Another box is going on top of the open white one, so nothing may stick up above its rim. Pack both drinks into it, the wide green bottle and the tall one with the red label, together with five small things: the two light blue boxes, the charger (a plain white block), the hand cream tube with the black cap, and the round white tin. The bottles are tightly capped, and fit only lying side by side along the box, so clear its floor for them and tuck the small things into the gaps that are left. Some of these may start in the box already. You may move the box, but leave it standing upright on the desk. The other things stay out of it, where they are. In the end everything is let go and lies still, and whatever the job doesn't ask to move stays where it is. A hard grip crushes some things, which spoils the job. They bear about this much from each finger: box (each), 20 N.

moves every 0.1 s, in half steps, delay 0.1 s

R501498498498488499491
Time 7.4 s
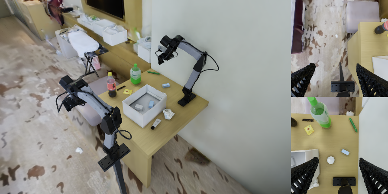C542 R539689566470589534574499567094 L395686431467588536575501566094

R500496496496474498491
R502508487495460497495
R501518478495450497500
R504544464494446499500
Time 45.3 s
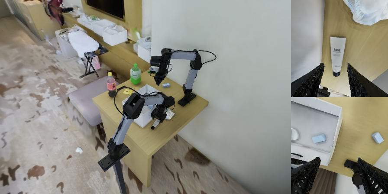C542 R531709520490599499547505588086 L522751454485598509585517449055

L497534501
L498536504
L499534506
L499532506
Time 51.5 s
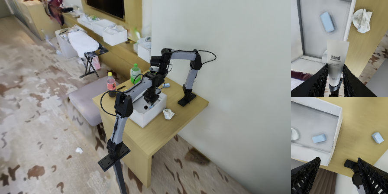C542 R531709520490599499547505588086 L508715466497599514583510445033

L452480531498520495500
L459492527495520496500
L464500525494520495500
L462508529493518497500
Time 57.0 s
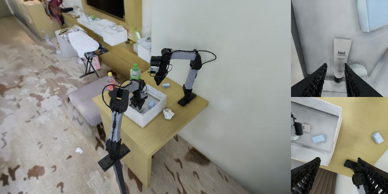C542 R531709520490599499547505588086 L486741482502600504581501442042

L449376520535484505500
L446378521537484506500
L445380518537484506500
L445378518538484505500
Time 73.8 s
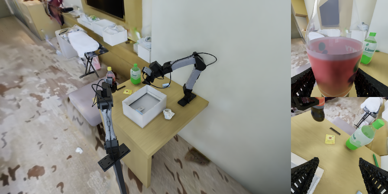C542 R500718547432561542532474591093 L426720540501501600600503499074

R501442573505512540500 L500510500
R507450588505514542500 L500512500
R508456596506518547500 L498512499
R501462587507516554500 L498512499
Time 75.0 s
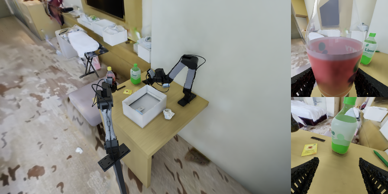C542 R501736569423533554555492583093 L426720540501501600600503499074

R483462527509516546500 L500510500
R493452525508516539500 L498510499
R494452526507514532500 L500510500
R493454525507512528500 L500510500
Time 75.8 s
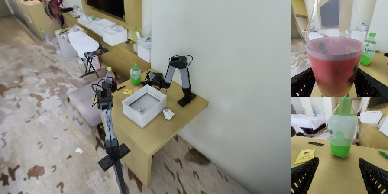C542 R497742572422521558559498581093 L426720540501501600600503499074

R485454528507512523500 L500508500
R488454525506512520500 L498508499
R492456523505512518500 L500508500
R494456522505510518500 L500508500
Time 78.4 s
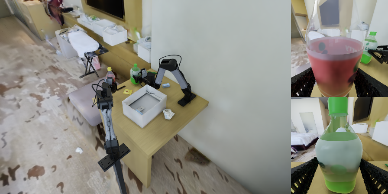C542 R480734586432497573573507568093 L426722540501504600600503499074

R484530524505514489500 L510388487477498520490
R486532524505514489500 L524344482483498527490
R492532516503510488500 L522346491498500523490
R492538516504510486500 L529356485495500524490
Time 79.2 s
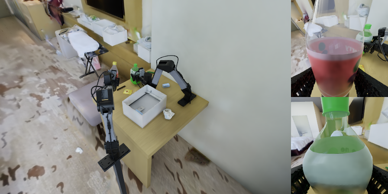C542 R476733591440493579579508561093 L434709536501532595598517493074

R499538502501502485500 L545402451483500523490
R499538502501500485500 L540408453483498521490
R499534502501500485500 L550404446483500523490
R500524500501500489500 L555404440480500524490
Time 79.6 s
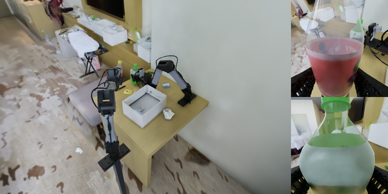C542 R476735591440494580579506560093 L443704532500545589597523488074

R500516500500500491500 L544414444483500521490
R500512500 L549424435480502524490
R500510500 L549434428475502526490
R500510500 L534442437478500523490
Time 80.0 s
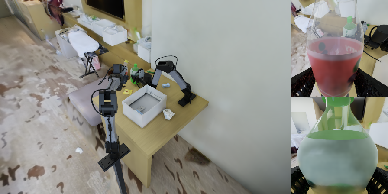C542 R476736591440495580580504560093 L453699526499556583594529481074

R500510500498500495482 L540450435476502522490
R500510500498500495482 L541470431471502524490
R502510501500500496486 L526478439475500521490
R502510501500500496486 L534496441469504523490
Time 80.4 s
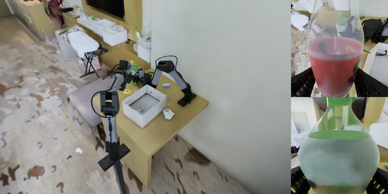C542 R476736591440495580579504561090 L462694519498565576590534473074

R502510501500500496487 L535522439461504526490
R502510501 L520526452467502524490
R500510500 L529542447462504524490
R500510500 L530550441457506526490
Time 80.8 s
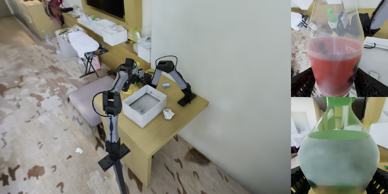C542 R476736591440495580579504561090 L471694514497573568586536465074

R502510501 L517538450465504523490
R502496501 L524540445462506524490
R500482500 L525544439459506525490
R500480500 L517536446465504523490
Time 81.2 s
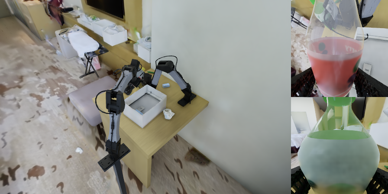C542 R476736591440495580579504561090 L478700509496582557582536455074

R500464500 L517540441463506522490
R502452501 L509540440463504522490
R503444499 L505534443466502521490
R503440499 L504532444468502520490
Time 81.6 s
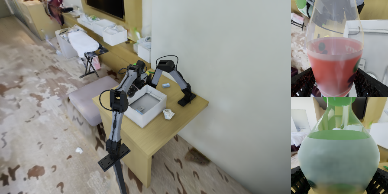C542 R476736591439498580580502561090 L485705506495588547577534446074

R504442500501500507490 L493524448473500520490
R504438500502500510490 L490520451474500518490
R504434500503500512490 L486518454476498518490
R505430498505500513490 L486518454476498518490
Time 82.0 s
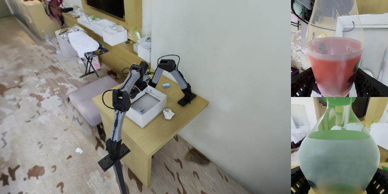C542 R476735591440502580580499561090 L488708504494591542574532441074

R505426498504500515490 L489520453474500517490
R504424500506500516490 L492522452474500517490
R505420498505500518490 L490522451474500517490
R505420498506500520490 L488520450474500517490
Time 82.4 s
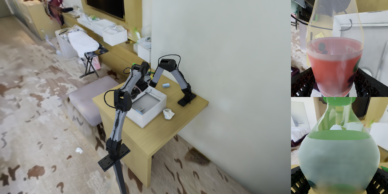C542 R476735591440504580580497561090 L490709503493592538573531439074

R504420500506500520490 L485516453477498516490
R503420499506500520490 L480512457480498515490
R504420497506500520490 L478512457482498514490
R504420500507500523490 L478510458482498514490
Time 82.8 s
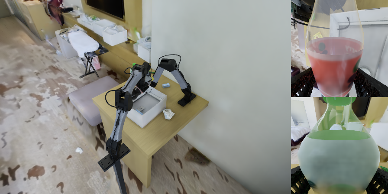C542 R476735591440505580580496561090 L491710502492593536572530438074

R504420500507500523490 L478510458482498514490
R503420499507500523490 L478510458482498514490
R503422499506500525490 L480508464485498513490
R500424500508500526490 L481506471488498512490
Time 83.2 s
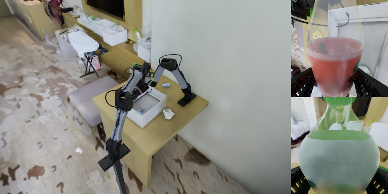C542 R476735591440507580579495560090 L490711500490594534572530437074

R498426499509500528490 L483504479489498508490
R496430500509500528490 L487502485493498506490
R496436500507500528490 L491504491496498505490
R496444500506500525490 L495508496
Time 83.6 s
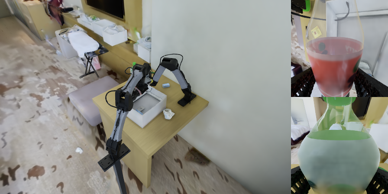C542 R477733591440506580580495560090 L489710497487594530571530437074

R496450500507500523490 L496506498
R496456500506500520490 L498506499
R496464500505500518490 L500506500
R496474500503500512490 L500506500
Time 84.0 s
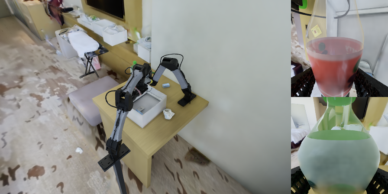C542 R477729591440501580580499560090 L488710497486594530571530437074

R496482500502500510490 L500506500
R497488501 L500506500
R497494501 L500506500
L500506500
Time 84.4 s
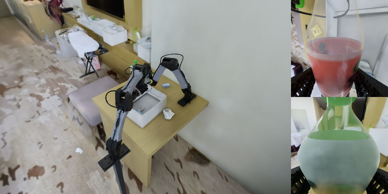C542 R476726591440497580580501560090 L488711497486595529571530437074

hold
R498504499
R498506499 L503498504
R498506499 L503496504
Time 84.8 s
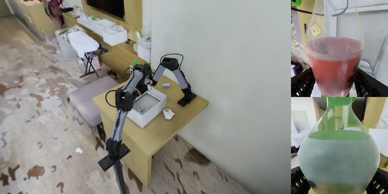C542 R476725591440496580580502560090 L488712496485595528571530436074

R498506499 L503496504
R500506500 L503496504
R500506500 L503496504
R500506500 L502518505498500499490
R499506497 L500540504
R498506499 L499566506493500501490
R500506500 L497572505493498501490
R500506500 L499550511500498496490
R500506500 L500554513503498495490
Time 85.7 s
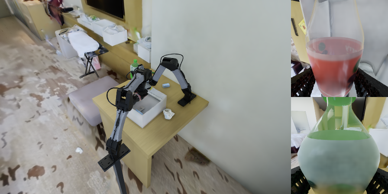C542 R476725591440496580580503560090 L488725496482596521570527434074

R500506500 L499558511500498496490
R500506500 L498554508497498496490
R500506500 L499540511
R500506500 L498538508498496495490
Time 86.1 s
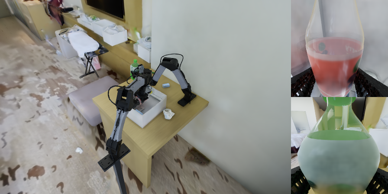C542 R476725591440496580580503560090 L488735497481596519570527433074

R500506500 L494538504495496497490
R500506500 L493534501495496497490
R500506500 L492528498495498497490
R500506500 L491522496495498497490
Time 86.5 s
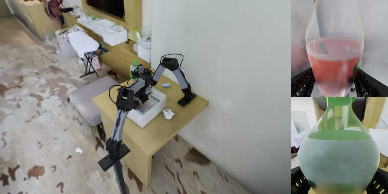C542 R476725591440496580580503560090 L489739498481596519570527434074

R500506500 L491518496495498497490
R500506500 L491516496495498497490
R500506500 L489516495494498499490
R500506500 L489514495492498498490
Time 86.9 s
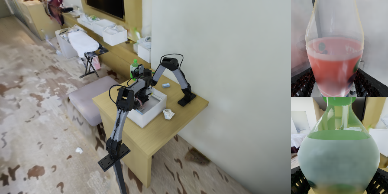C542 R476725591440496580580503560090 L489741498482596520570527434074

R498506499 L488514492492498498490
R500506500 L487510494494498499490
R501482498497500488490 L490508493495498497514
R501458498496498476490 L490508493495498497506
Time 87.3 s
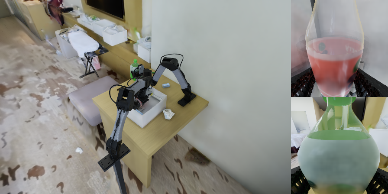C542 R476725591440496580580503560090 L489741498481596519570527434074

R502436492495498469490 L490508493495498497500
R504408486497496470490 L498508490495500497500
R502402481497496468490 L507484486
R507418477498494462490 L515460483
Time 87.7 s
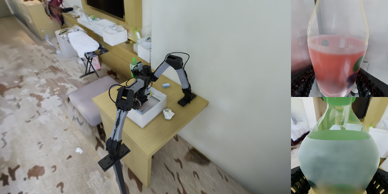C542 R477718591440508580580494560090 L487742499481597518571526435080

R507446470496492456490 L517428484500500496500
R508470464495492454490 L517402484503496495500
R510482465496492456490 L511402481503494495500
R513484462495492458490 L498408472501492494500
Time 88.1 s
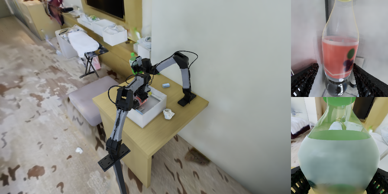C542 R478708588440518578577485562090 L488733500484596521573526437080

R517476459496490463490 L482416463499490493500
R518464458498490466490 L470410460500488491500
R515462467500492476490 L479420466502490492500
R517462464501492478490 L461414466506488492514
